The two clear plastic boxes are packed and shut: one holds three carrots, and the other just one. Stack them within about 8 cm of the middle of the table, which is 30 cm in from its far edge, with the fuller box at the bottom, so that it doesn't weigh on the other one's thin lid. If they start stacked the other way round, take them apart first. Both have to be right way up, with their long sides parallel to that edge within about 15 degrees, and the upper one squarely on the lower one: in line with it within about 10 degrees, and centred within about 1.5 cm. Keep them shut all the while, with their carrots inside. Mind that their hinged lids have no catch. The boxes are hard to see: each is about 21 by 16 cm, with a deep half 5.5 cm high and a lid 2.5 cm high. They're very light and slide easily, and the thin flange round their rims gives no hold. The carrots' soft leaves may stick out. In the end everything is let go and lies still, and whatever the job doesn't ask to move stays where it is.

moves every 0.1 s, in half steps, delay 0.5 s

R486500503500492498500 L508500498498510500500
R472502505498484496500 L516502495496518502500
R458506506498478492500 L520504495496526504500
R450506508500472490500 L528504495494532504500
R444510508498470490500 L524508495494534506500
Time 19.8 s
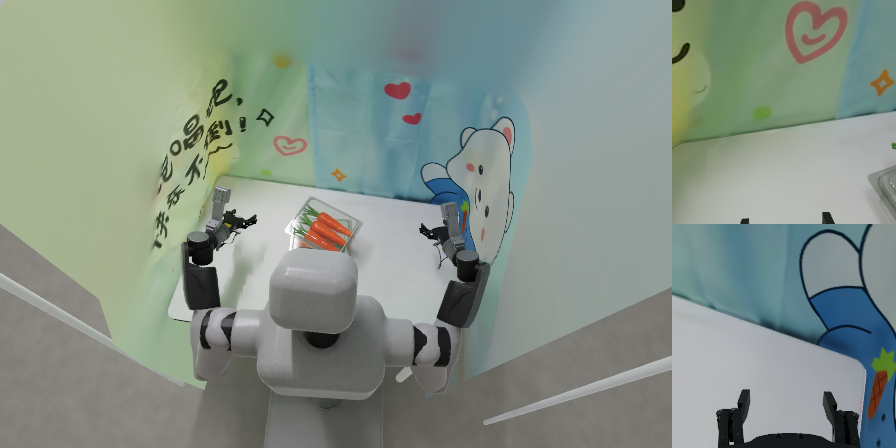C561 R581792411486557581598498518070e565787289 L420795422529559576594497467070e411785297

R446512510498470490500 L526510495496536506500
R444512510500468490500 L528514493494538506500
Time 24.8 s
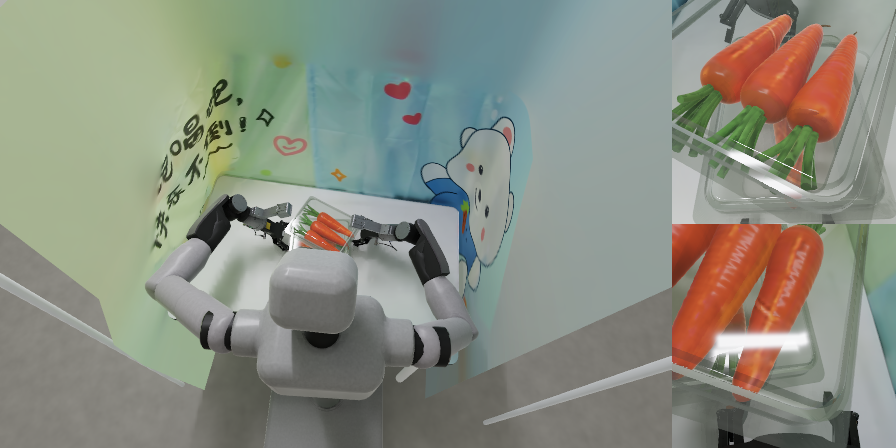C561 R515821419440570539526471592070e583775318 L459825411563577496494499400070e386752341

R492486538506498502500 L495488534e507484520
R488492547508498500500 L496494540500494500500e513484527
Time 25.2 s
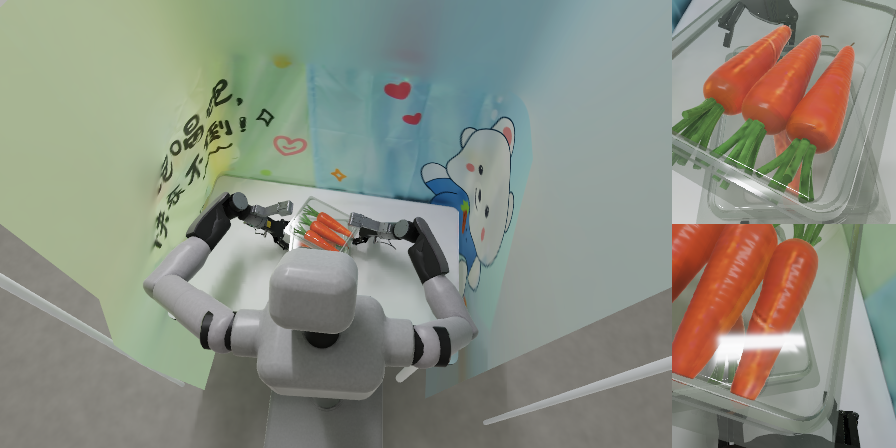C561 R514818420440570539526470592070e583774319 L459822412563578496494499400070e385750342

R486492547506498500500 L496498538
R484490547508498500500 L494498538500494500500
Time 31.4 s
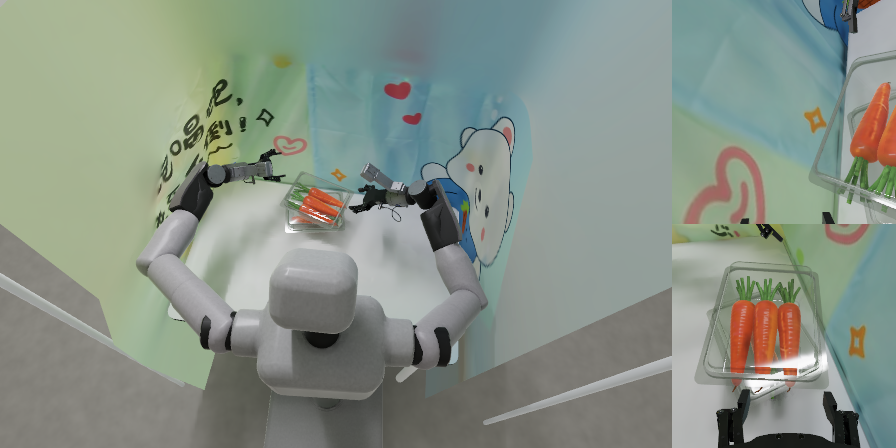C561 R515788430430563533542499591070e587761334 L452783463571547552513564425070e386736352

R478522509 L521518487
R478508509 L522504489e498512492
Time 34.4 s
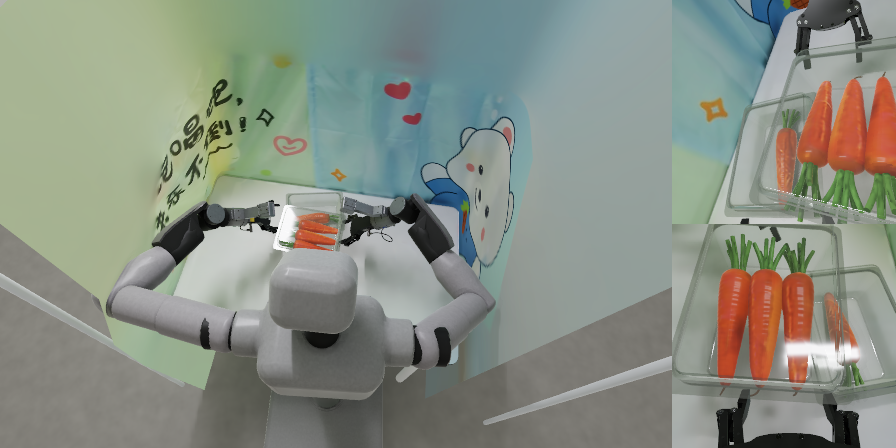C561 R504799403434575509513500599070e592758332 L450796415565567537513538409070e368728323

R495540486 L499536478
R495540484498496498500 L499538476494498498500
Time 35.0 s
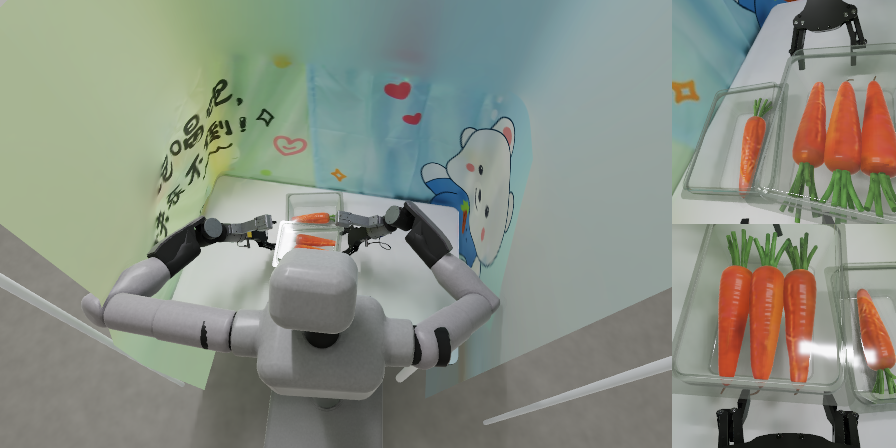C561 R502807396436577504506500600070e593758330 L448804404564569533516530406070e366726318

R498514500 L502514500
R498512500 L502510500
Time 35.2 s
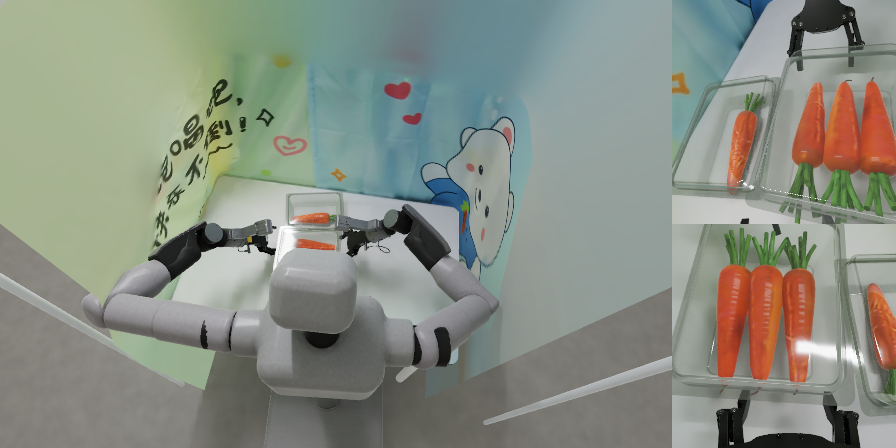C561 R502810395437577503505500600070e593758330 L447807403564570533517529406070e366726318

R498514500 L502510500
R498516500 L502512500
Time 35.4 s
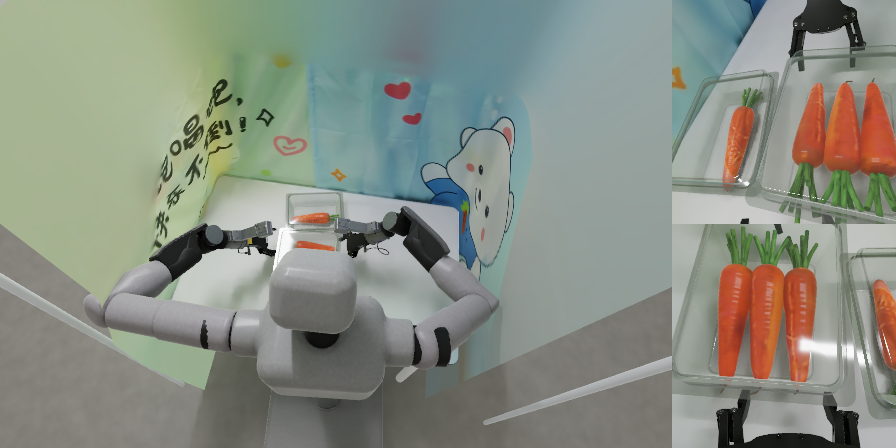C561 R502812395437577502504500600070e593758330 L447809403564570533517528406070e366727319

R498516500 L502512500
R498512500 L502510500
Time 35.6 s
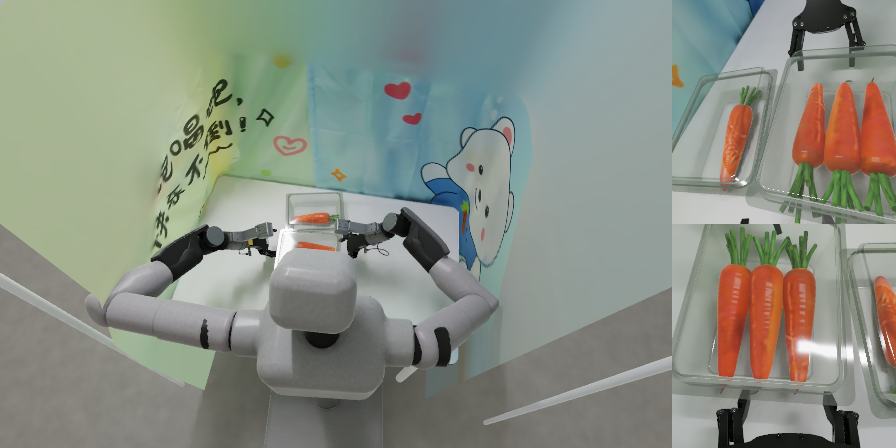C561 R502814395437577502504500600070e593758330 L447811403564570533517528406070e366728320

R500508500 L504504500
R500504500
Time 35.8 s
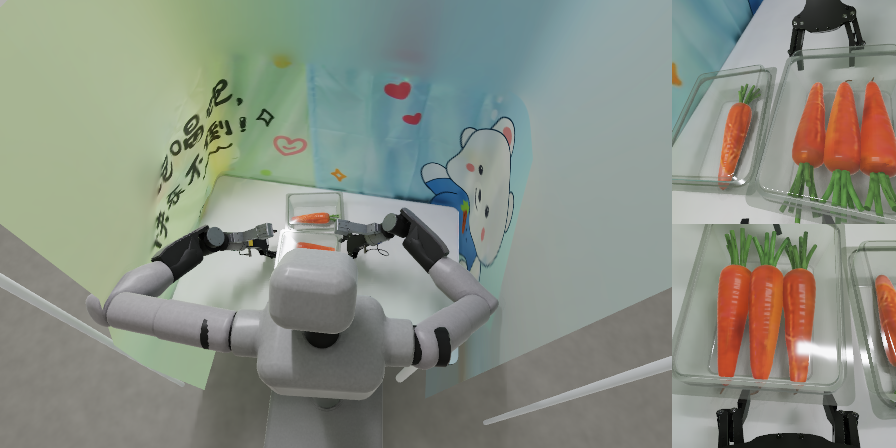C561 R502815395437577502504500600070e593759330 L447812403564570533517528406070e367728320

hold
hold
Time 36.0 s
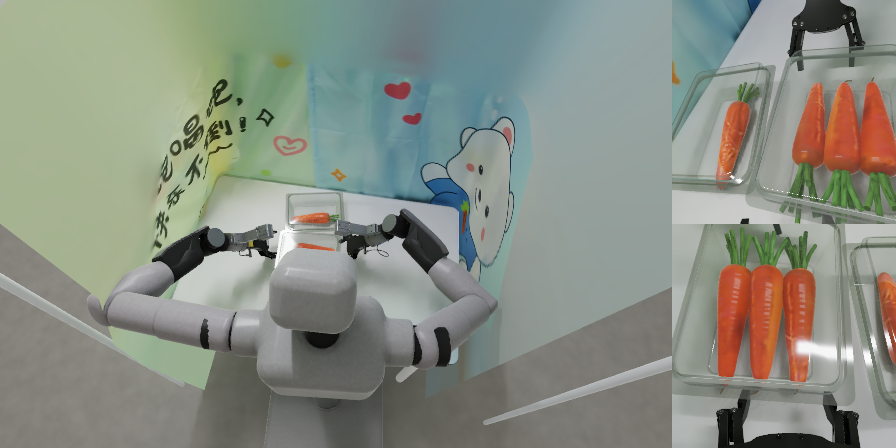C561 R502817395437577502504500600070e592759330 L447814403564570533517528406070e367729320

R500506496 L504504496
R502512494 L506508490
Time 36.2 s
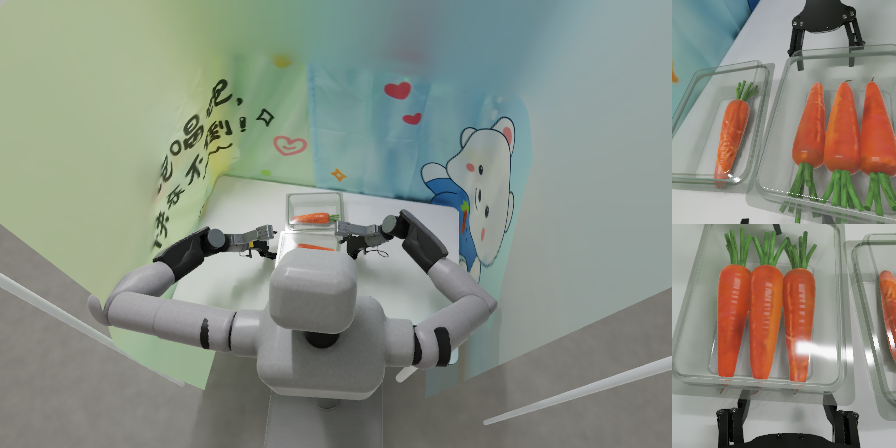C561 R502817395437577502504500600070e592759330 L447815403564570533517528406070e367729321

R502516494 L506514490
R500518496 L504516494
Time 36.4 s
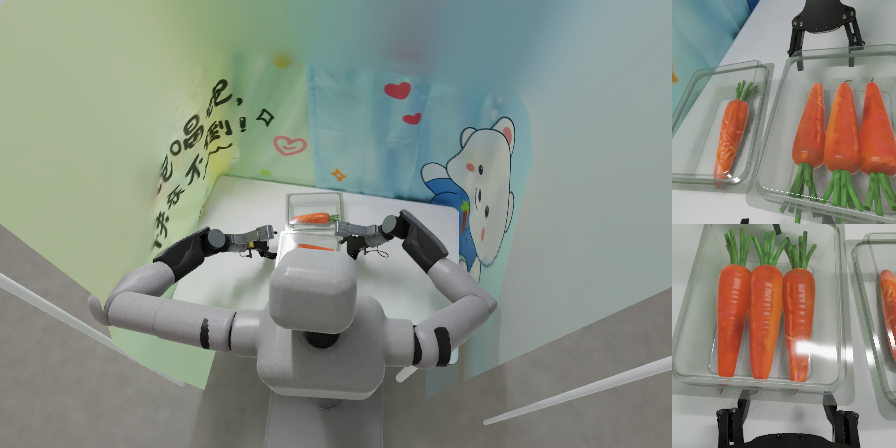C561 R502818395437577502504501600070e592759330 L447815402564570533517528406070e367729321

R500520500 L502518498
R498520500 L500518498
R500520500 L498520500
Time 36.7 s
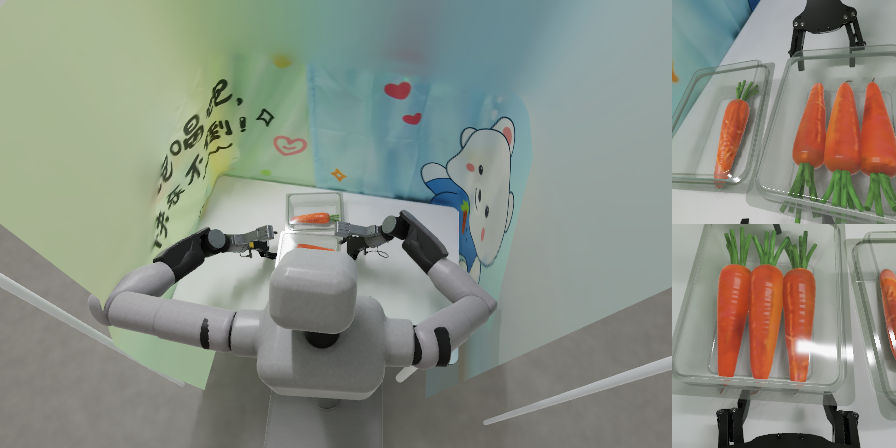C561 R502819395437577502504500600070e592760329 L447816402564570533518529406070e367730321

R502522498 L496520500
R514514497 L486514499
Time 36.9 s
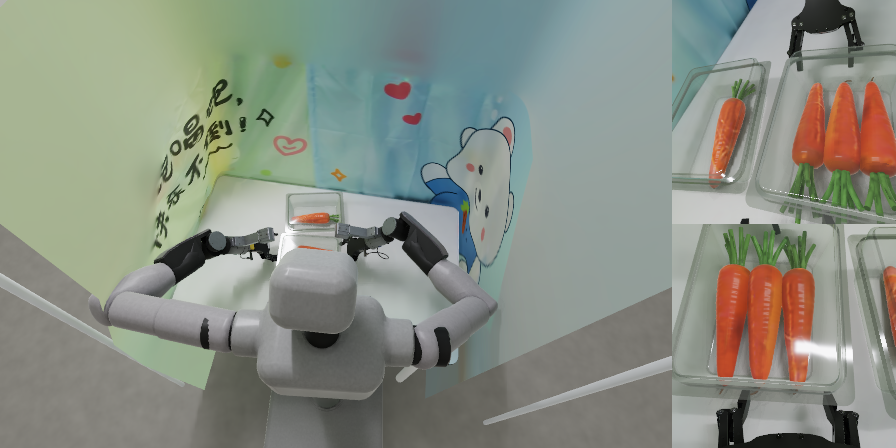C561 R502820394437577502504500600070e592760329 L448817401564570533517529406070e367730321

R522506497 L478506499
R528496499 L472496501
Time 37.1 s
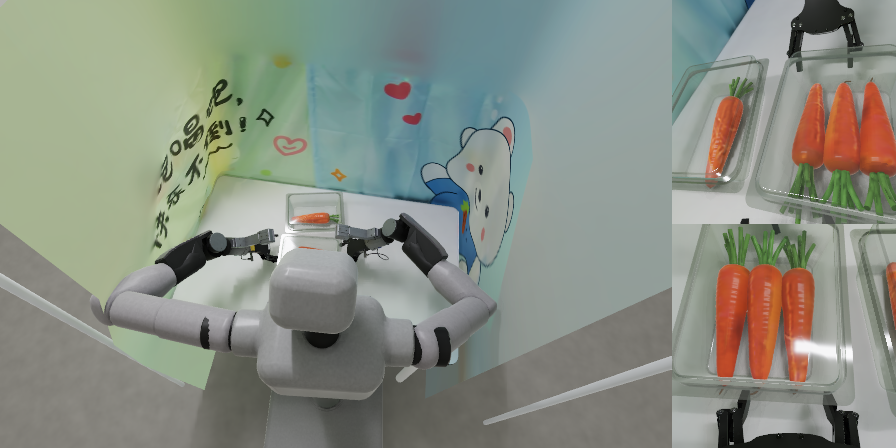C561 R502822394437577503504500600070e592761329 L448819401564569533517529406070e368731321

R528486499 L468488501
R522470501 L474470503
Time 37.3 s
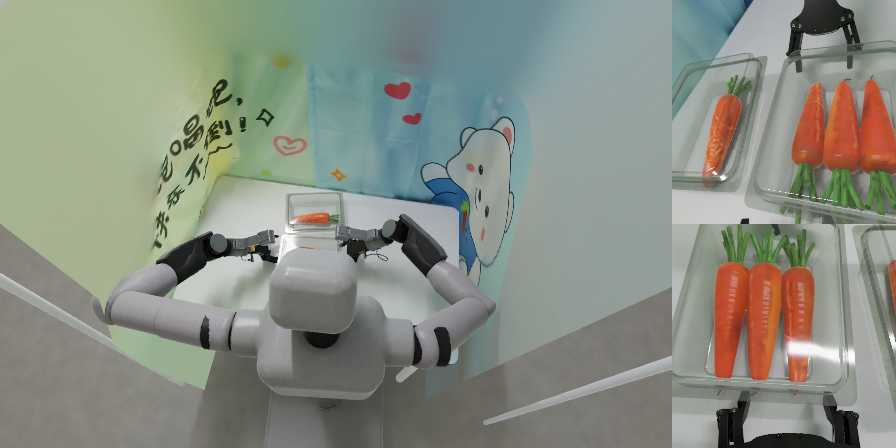C561 R502823394437577502504500600070e592761329 L448820401564569533517529406070e368732322

R516458501 L480454507
R509438514504500500500 L493450512
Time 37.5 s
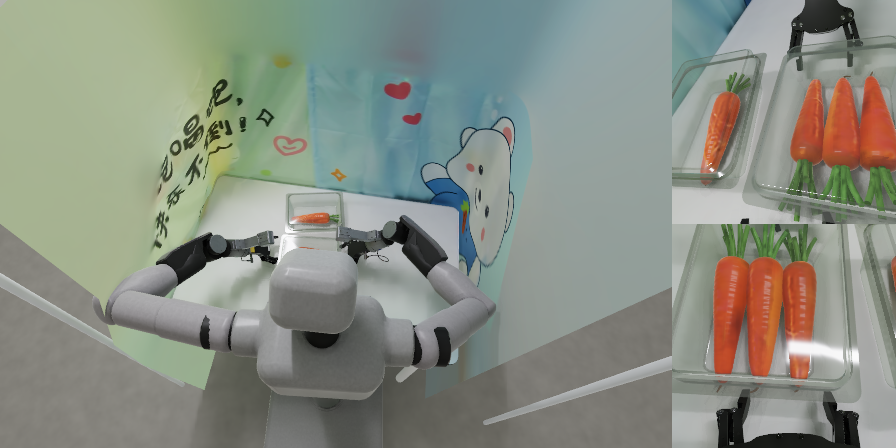C561 R504825394437577503504500600070e592761328 L446821401565569533517529406070e368732321

R505428526506500502500 L499452516498500500500
R504436548512502503500 L505460526494502500500
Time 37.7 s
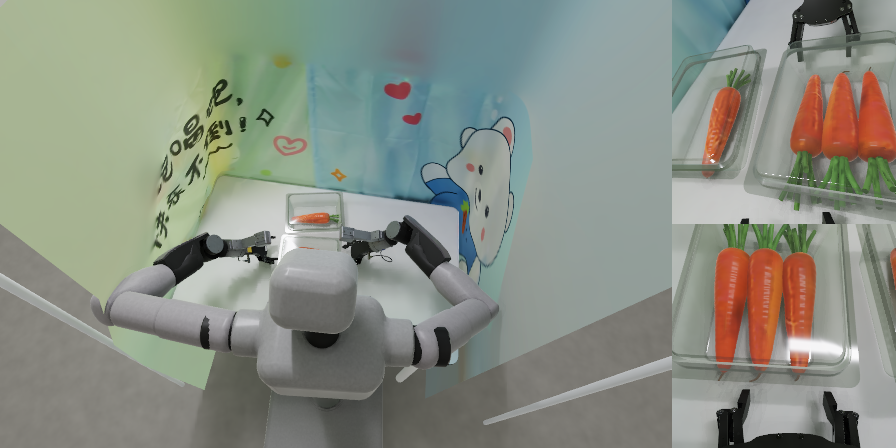C561 R506824394437577502504500600070e593760327 L444821401564569532517528406070e367731321

R507452562514506503500 L506468538494504500500
R507458566514506505500 L508472542494504498500
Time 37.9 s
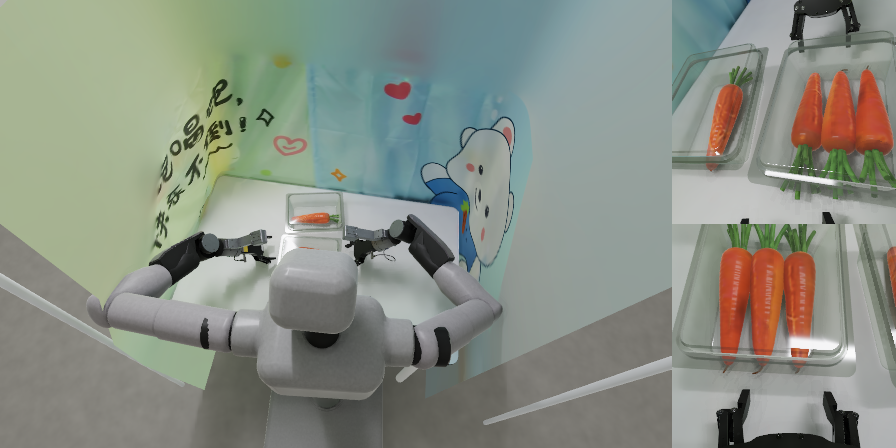C561 R509820394437577502504501600070e595758327 L441817401564570532517528405070e366728319

R507464570516506505500 L506476544492504500500
R507472574516508503500 L506478544490504500500
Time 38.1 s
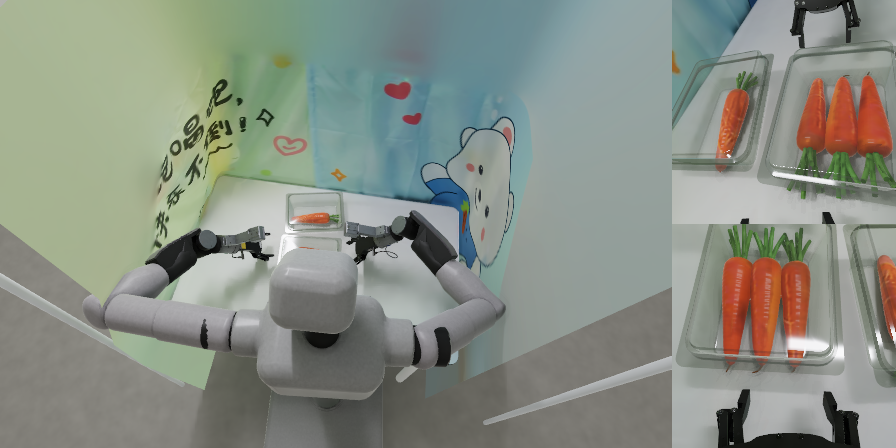C561 R509813396436577503504499600070e596756327 L441813402564570531517526405070e366727318

R507476574516508501500 L508478546492504500500
R504484546510506502500 L503484532
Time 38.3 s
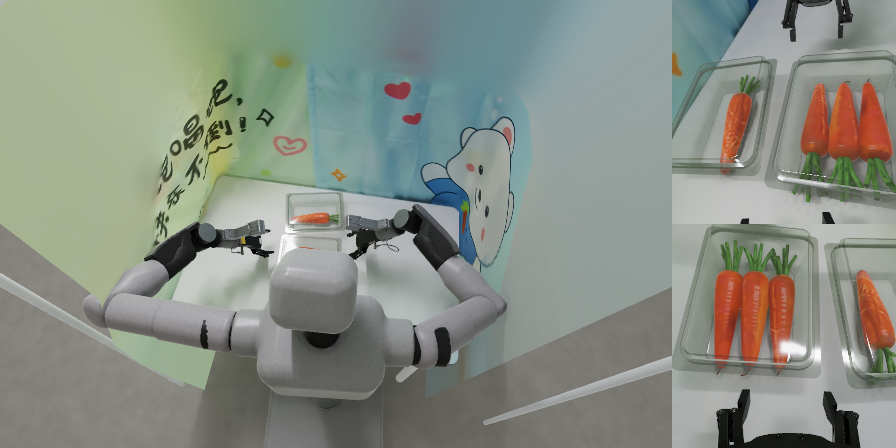C561 R510808401436576508506495600070e596755329 L442810404564571528515523404070e367728320

R504488548512506501500 L503488532496502500500
R505490564516506501500 L504494536490504500500e524526537
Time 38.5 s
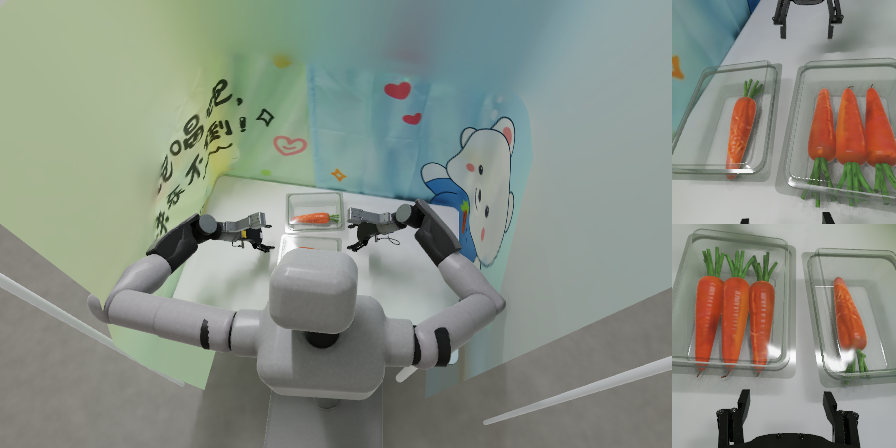C561 R510805406434575512507491599070e596755330 L442809407565572525514520403070e368729323

R507488574518508501500 L508488546490504500500e530528547
R504492548510506500500 L507492532
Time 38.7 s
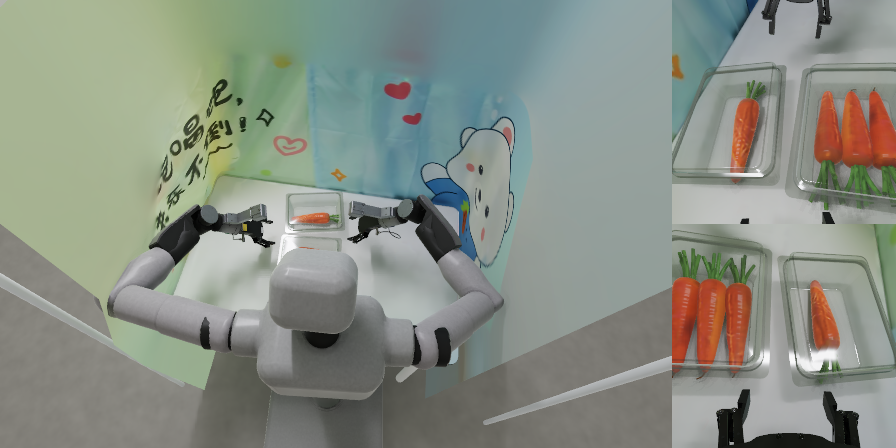C561 R511802415434573519511484598070e594754332 L443807412565573520512515402070e369731327

R504496548510506500500 L505494530496502502500
R507498562516506497500 L503496534492504502500
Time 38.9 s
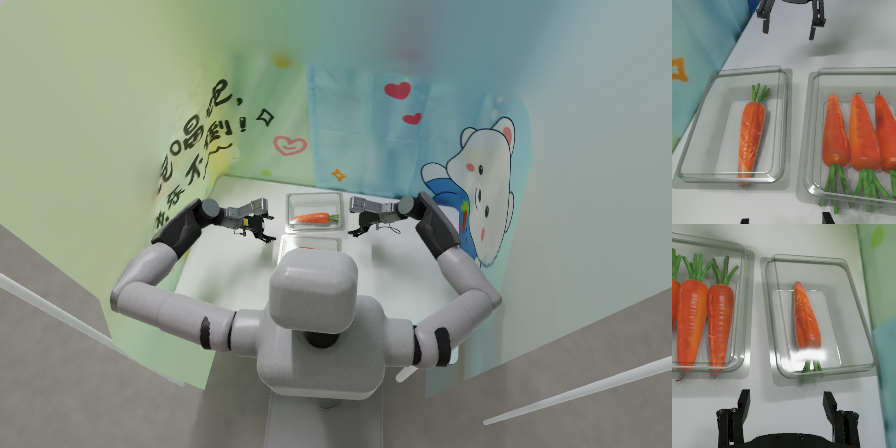C561 R512802418434572522512481597070e593754333 L444806413565574519511515402070e371732330

R507500560516508497500 L508494538492504502500
R502498546512506499500 L505496530494502502500
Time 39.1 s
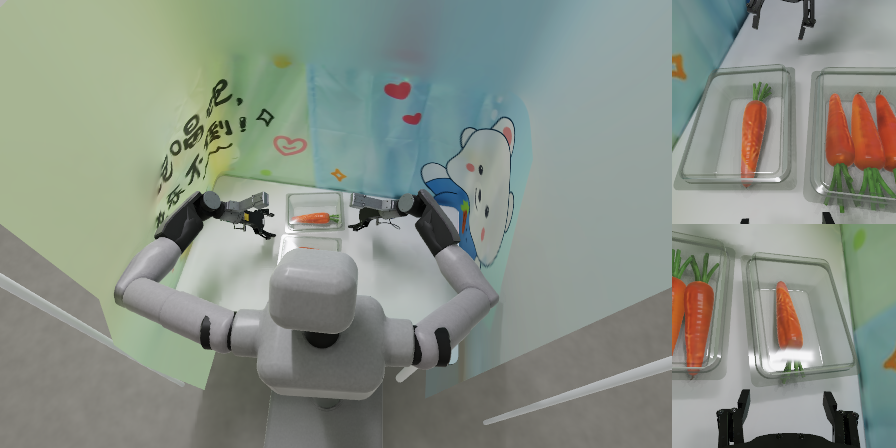C561 R512800427435570530515474595070e592755335 L444806418565575513509509401070e374735334

R502500536508504500500 L503496526496502500500
R503500534508504498500 L501498520496502502500
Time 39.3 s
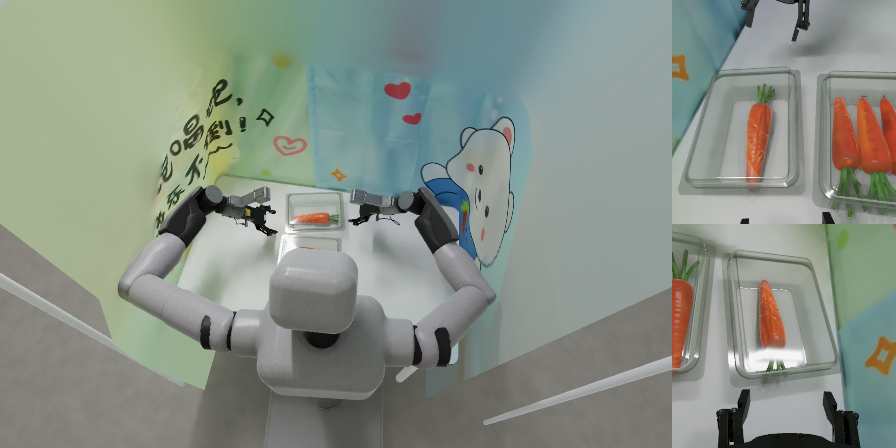C561 R513800430435569532516472594070e590755336 L445806419565575512509508401070e375736337

R503500528506504498500 L501496518
R501500522504502498500 L503496514498500500500
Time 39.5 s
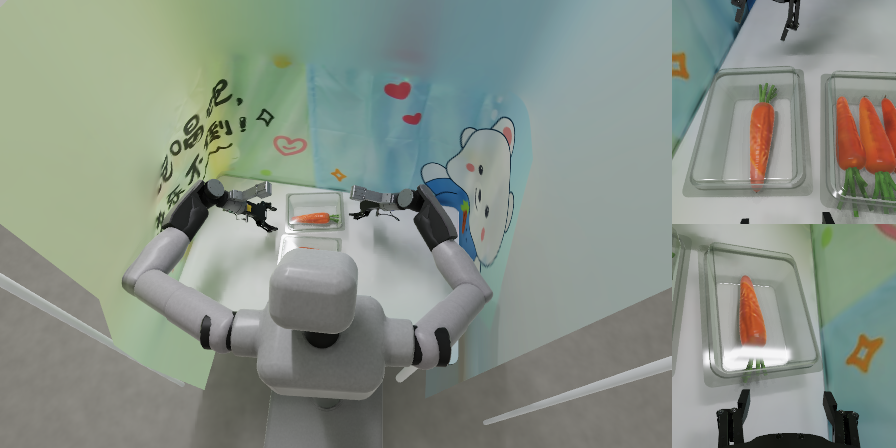C561 R514800438437567539519464591070e588755338 L445806423564576508506504400070e379737342

R501500518504502498500 L500498510e509484518
R501498516504502500500 L500498508498502502500e509482516
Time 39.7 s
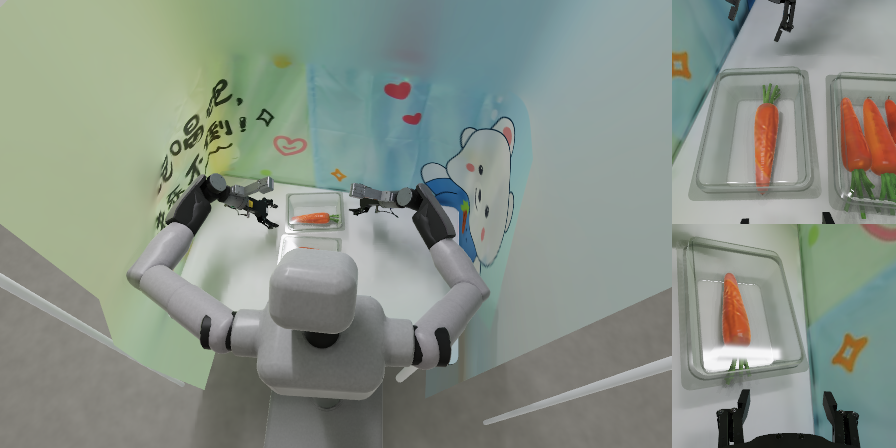C561 R514800441438566542520462590070e587755340 L446806426564577506506503400070e381738345

R501500514504502500500 L496498510
R503500514 L500496510
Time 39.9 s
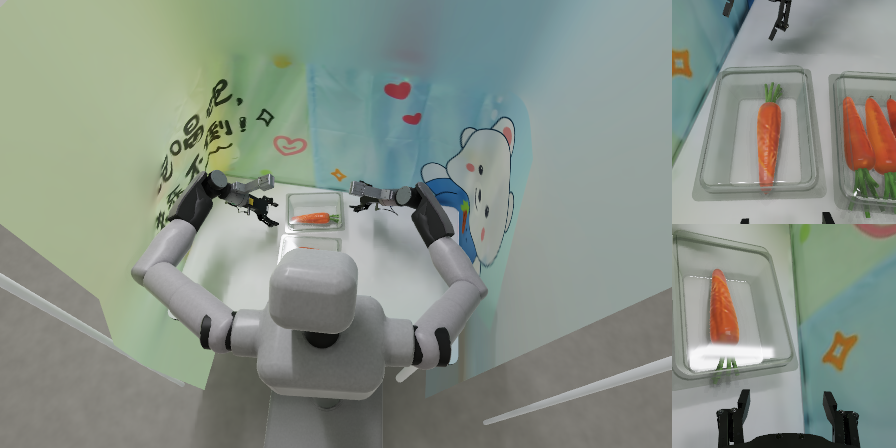C561 R514800444439565544521460589070e586755340 L446806427564577505505502400070e383738347

R501500514504502498500 L500498508498502500500
R501500512 L500498506
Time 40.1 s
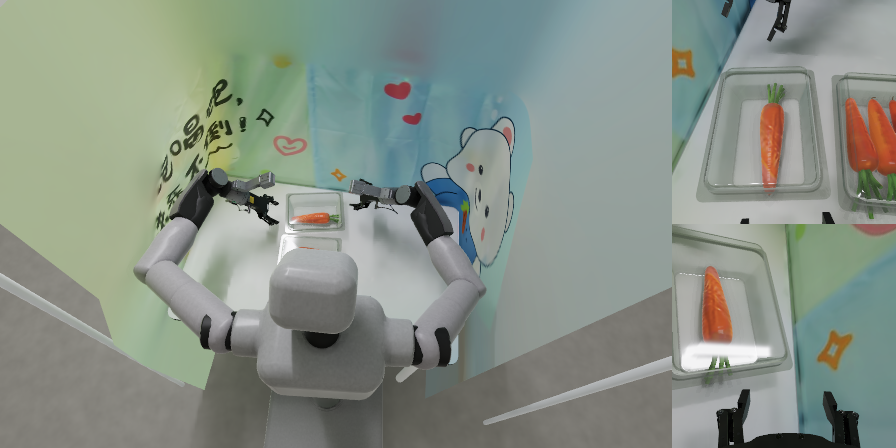C561 R514800446440565546522458588070e585755341 L447806428564577504505501400070e384737348

R498500506 L500496506
L498498502e498488504
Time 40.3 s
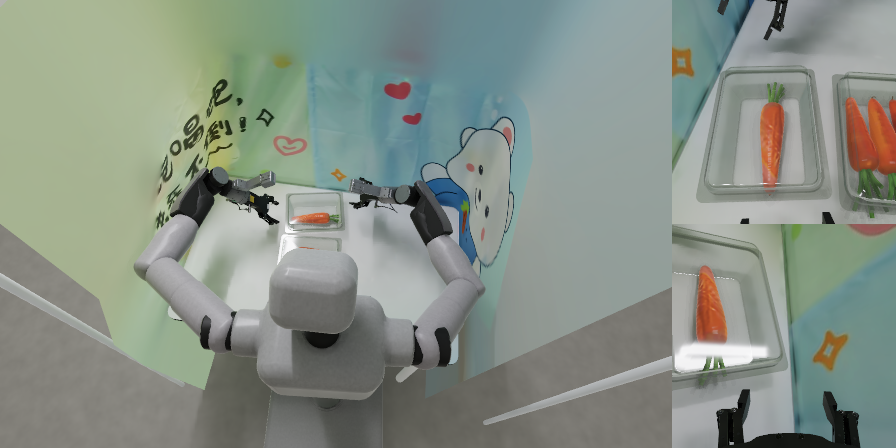C561 R515800447440565547522457588070e585755342 L447806429563578503505500400070e384736349

Le498488502
L496498502
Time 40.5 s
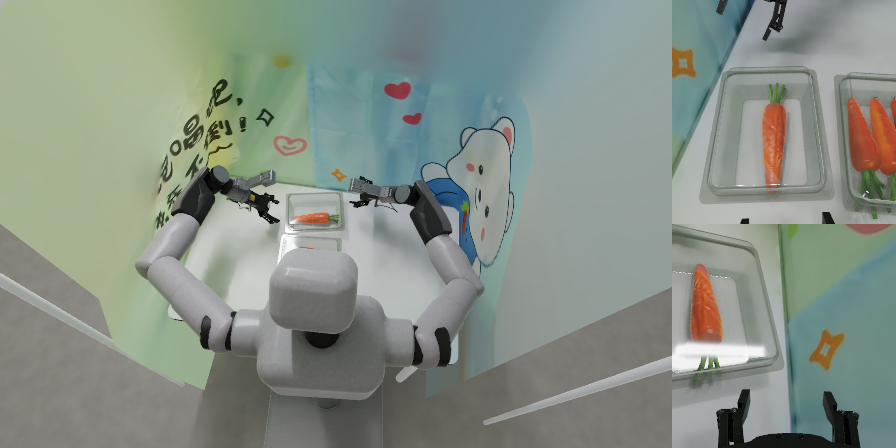C561 R515800449441564548523456587070e584755342 L447806430563578502504500400070e386736351

L496496502
hold
